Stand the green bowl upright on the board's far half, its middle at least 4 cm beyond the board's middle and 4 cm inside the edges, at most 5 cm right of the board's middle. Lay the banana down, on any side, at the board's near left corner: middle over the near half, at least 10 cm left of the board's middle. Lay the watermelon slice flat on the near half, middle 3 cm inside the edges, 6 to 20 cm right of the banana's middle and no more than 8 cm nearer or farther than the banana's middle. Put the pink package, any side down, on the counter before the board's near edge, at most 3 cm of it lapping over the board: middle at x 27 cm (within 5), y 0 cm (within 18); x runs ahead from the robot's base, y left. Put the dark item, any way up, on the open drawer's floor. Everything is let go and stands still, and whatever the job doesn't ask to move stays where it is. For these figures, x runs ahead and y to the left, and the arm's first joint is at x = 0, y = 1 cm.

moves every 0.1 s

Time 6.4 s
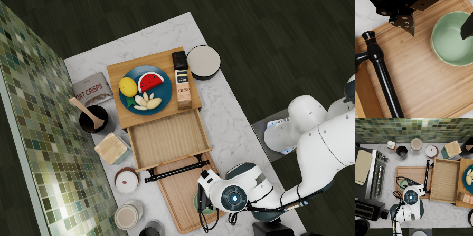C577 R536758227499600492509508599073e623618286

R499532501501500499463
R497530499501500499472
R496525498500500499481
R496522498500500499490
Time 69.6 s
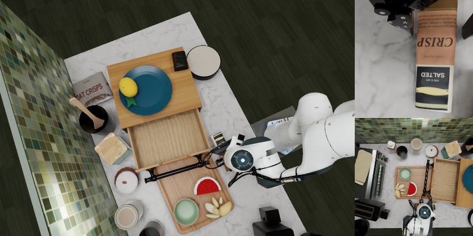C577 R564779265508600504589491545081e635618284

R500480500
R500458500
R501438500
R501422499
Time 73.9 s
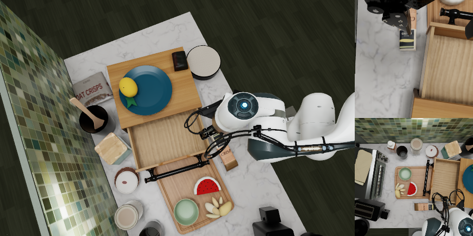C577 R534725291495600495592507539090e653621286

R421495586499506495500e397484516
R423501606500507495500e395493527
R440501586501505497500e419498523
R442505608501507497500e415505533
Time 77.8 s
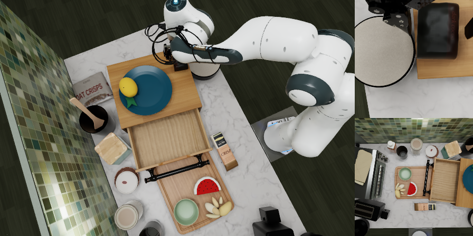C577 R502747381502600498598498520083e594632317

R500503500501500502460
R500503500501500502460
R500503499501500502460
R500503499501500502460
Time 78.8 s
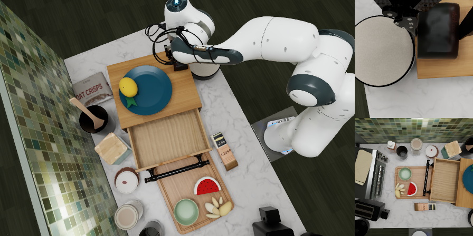C577 R502747381501600499598499519069e594631317

R501492499
R501475499
R501459499
R502461499
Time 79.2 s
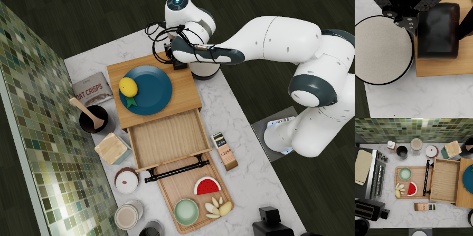C577 R501743382500600500598500519069e595631316

R503468498
R505480497
R505490497
R504494497
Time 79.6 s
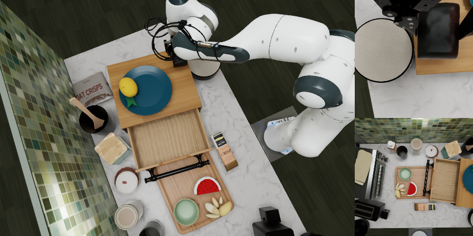C577 R501738382499600501598501519069e597629315

R504495497
R504495497
R504495497
R504495497
R504495497
R503494498
R501494499
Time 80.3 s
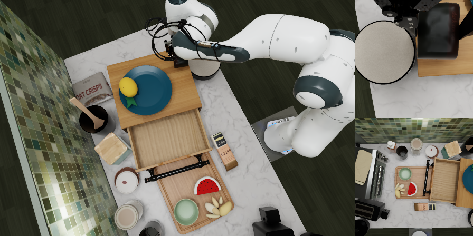C577 R502738381500600500598500519069e597629315

R500495500
R499498500
hold
hold
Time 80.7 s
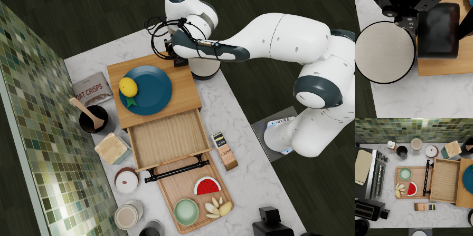C577 R502736381500600500598500519069e597629315

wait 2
R500501489
R500501480
R501501466
R503501455
R506500447
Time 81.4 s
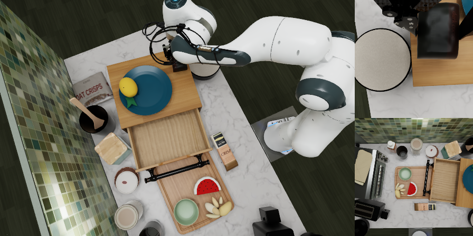C577 R501737373501600498598499520069e598628313

R507500445
R508500446
R508501448
R507501450502502502490
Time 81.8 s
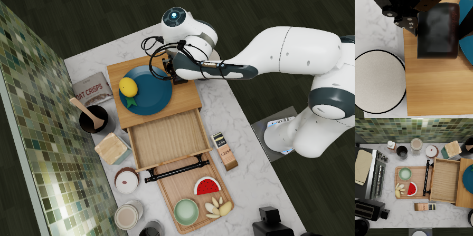C577 R502736357502600498598498521069e602625307

R506502452502502503490
R505502452502501503490
R505503452502501503490
R505503452502501503490
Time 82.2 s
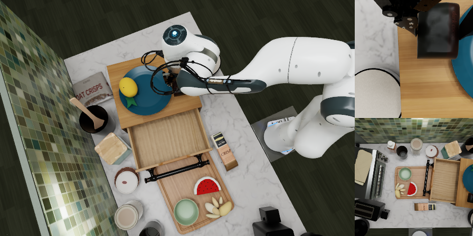C577 R503736343502600498598498521069e606623302

R504503451502502503490
R504502451502502503490
R504502452502502503490
R503502452501501503490
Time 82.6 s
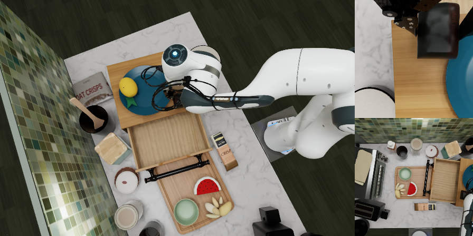C577 R503736328503600499598498521069e610621298

R503503452501501503490
R502503453501502503490
R502507452501502503490
R502510451500502504490
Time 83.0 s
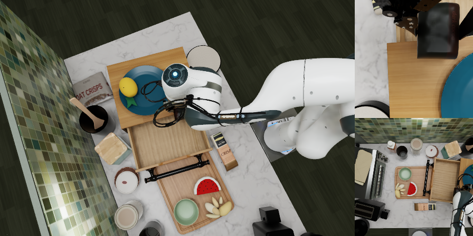C577 R504736314503600500598497521069e612620295

R502512452500502504490
R502519454500502503490
R501524456499502503490
R501528459499502503490
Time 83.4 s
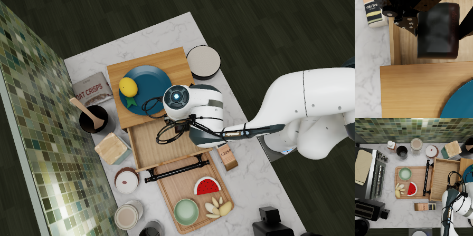C577 R505741300503600501598497521069e613620292

R500536465499502503490
R499543470499502503490
R498548475499502503490
R497552482
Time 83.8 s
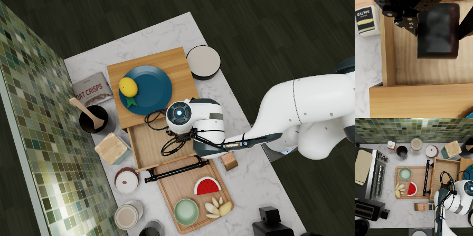C577 R506751291502600500598498520069e610621292

R496554488
R496550494
R496546497
R496537498
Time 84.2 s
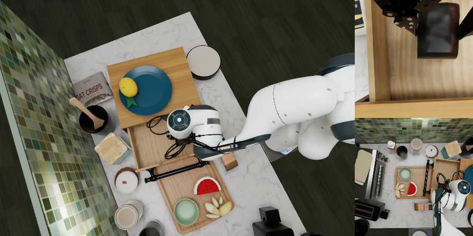C577 R506764289502600499598498520069e603623293

R495530499
R495522499
R496517500
R496512500501501502521
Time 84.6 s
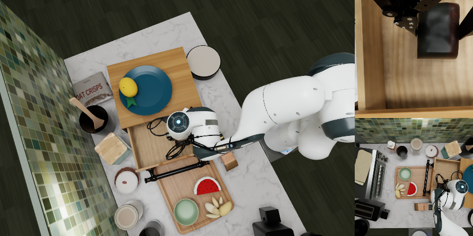C577 R506770289502600499598498520069e599625294

R497508500501501502521
R497506501501500502521
R496505501501500503515
R496505501501500503507
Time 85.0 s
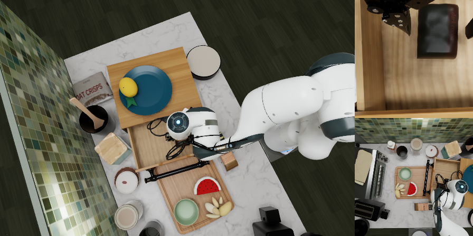C577 R506770289502600499598498520090e599625295

R496505501
R497505501
R498505501
R499505500
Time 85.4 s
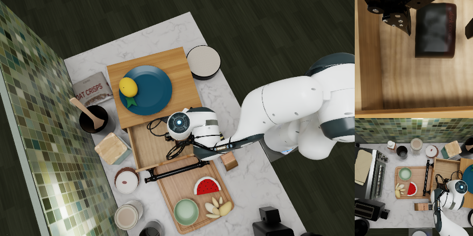C577 R505770289500600499598500520090e599625295

R500505500
R500504500
R500503501
R500493501
R500483501
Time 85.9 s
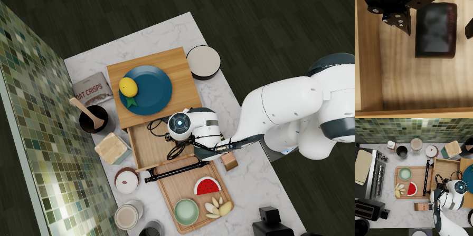C577 R505771289500600499598500520090e600624294

R500461500
R501440500
R503424499
R504417497
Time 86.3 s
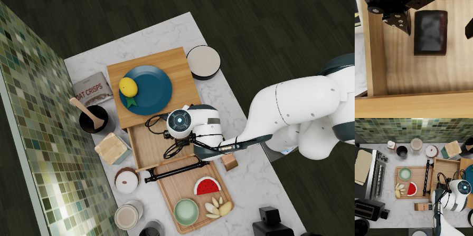C577 R503757290499600501598501519090e606622292

R506416495
R507419493
R507444492498499498500
R506467492497499498500
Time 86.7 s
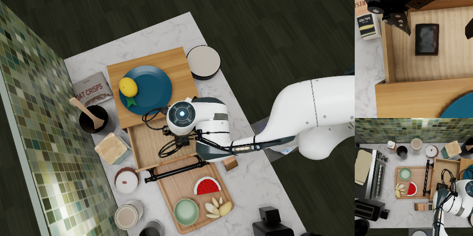C577 R503735291498600502598502518090e617619290

R506488492497499497500
R505499492497499497500
R504501493497499497500
R503500492497499498500
R503500492497499498500
R503500492497499498500
R503500492497499498500
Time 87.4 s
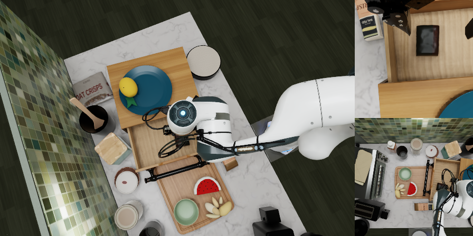C577 R504734291498600502598502518090e618619289

R503500492497499498500
R502500494497499498500
R501499496498499498500
R500499498
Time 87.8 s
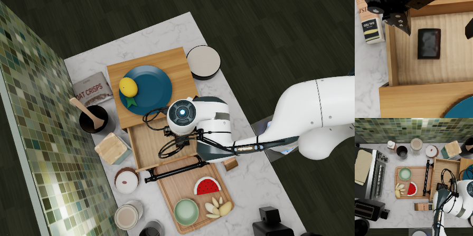C577 R505734289499600500598500519090e618619289

R499499499
R498499499
R498499499
R498499499
R498499499
R498499499
R498499499
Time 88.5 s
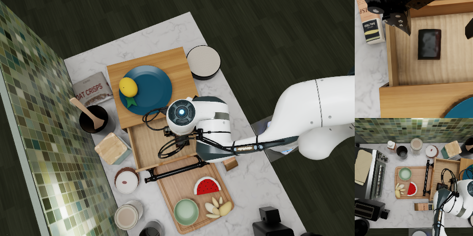C577 R505734289500600500598500519090e618619289

R498499499
hold
hold
hold
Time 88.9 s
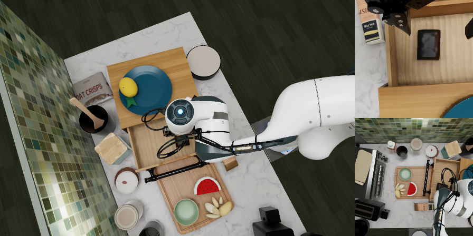C577 R505734289500600500598500519090e617619289

hold
hold
hold
hold
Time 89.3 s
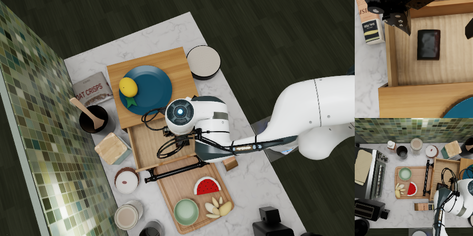C577 R505734289500600500598500519090e617619289

hold
hold
hold
hold
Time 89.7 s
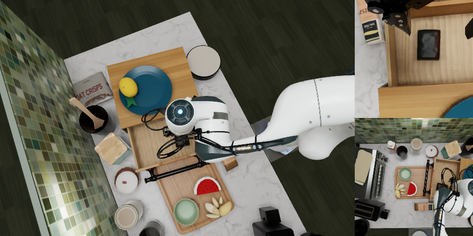C577 R505734289500600500598500519090e617619289

hold
hold
hold
hold
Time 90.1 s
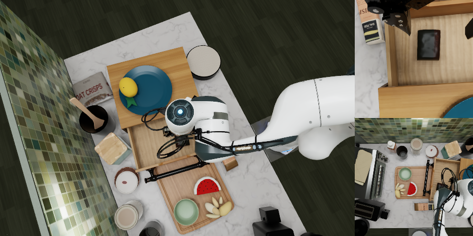C577 R505734289500600500598500519090e617619289

done
